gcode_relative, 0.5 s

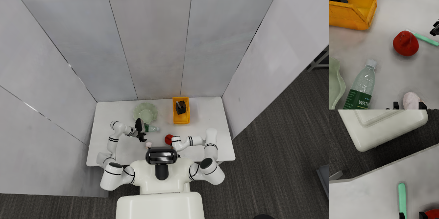R 240 -105 76, 18 -4 -98, 36 93 3, 27. L 315 133 133, 7 -41 -91, -99 -17 0, 37. Camera -120 -20 1400, 47 -1 -88, -4 -100 -1

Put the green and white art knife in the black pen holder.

T1 G91 G1 X-4.8 Y1.1 Z-1.4 A-1.0 B0.9 C1.7 S28.1
T2 G91 G1 X0.0 Y0.0 Z0.0 A0.0 B0.0 C0.0 S35.9
